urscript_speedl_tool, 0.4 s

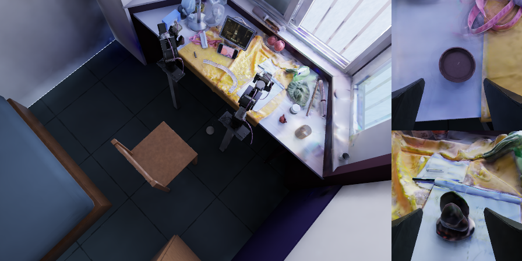R 501 1551 853, 55 17 82, 83 1 -56, 86. L -138 1596 1230, 62 55 56, 65 4 -76, 81. Camera 1650, 0 96 29, 100 0 0

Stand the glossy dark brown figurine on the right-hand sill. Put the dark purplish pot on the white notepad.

speedl(in_tool([-0.066, 0.000, 0.037, 0.01, -0.01, 0.00]), a=5) # right
rq_move(1) # right
speedl(in_tool([-0.005, 0.002, 0.068, 0.00, -0.02, -0.02]), a=5) # left
rq_move(21) # left
